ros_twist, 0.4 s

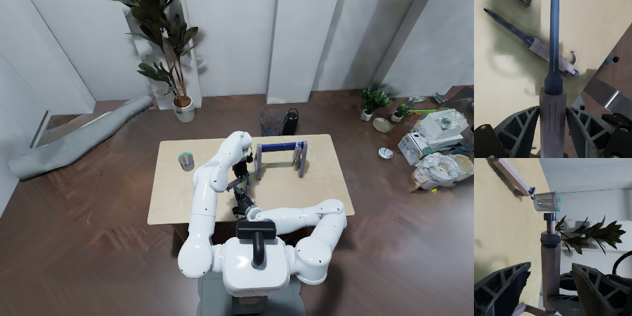R 402 78 181, 80 53 -26, 24 11 96, 46. L 470 58 172, -32 0 -95, -78 -58 26, 28. Camera -183 43 1381, 55 2 -83, 2 -100 -1

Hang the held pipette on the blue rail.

right_twist: {linear: {x: 0.050, y: 0.027, z: -0.022}, angular: {x: -0.01, y: -0.02, z: 0.00}}
right_gripper: {position: 0.047}
left_twist: {linear: {x: 0.000, y: 0.000, z: 0.000}, angular: {x: 0.00, y: 0.00, z: 0.00}}
left_gripper: {position: 0.000}
